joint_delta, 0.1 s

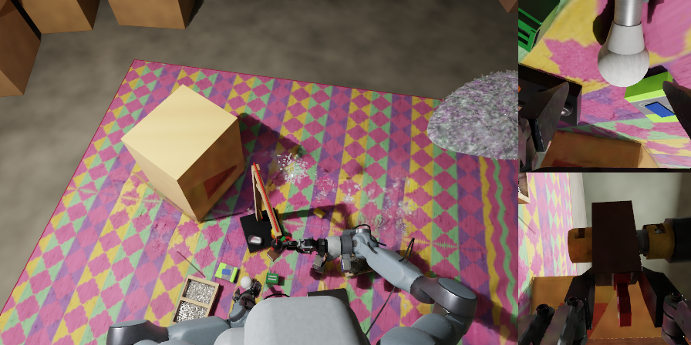R joints -31 46 -43 67 -79 41 56, 388 -26 277, 6 100 -2, 0 2 100, 36. L joints 48 -50 57 -102 93 33 59, 293 117 70, 58 2 -81, -42 87 -28, 77. Camera 42 43 1476, 48 0 -88, -3 -100 -2

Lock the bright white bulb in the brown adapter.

R500500500500500500500464 L545481469525562488513501
